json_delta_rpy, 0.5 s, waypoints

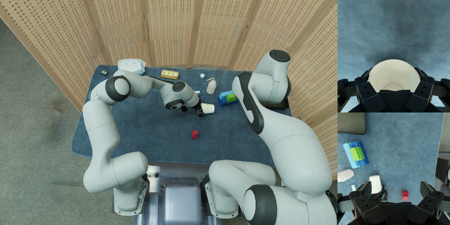R 345 -317 345, 5 1 -100, -100 -1 -5, 85. L 472 -168 33, 6 -52 -85, 99 11 0, 67. Camera -161 37 1158, 47 1 -88, 3 -100 0

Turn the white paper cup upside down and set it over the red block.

{"right": {"position": {"x": 52.9, "y": 13.1, "z": -96.6}, "rotation": {"roll": 9.6, "pitch": -13.9, "yaw": 18.2}}, "left": {"position": {"x": -9.8, "y": 23.1, "z": 84.3}, "rotation": {"roll": 3.7, "pitch": -11.0, "yaw": -10.4}}}
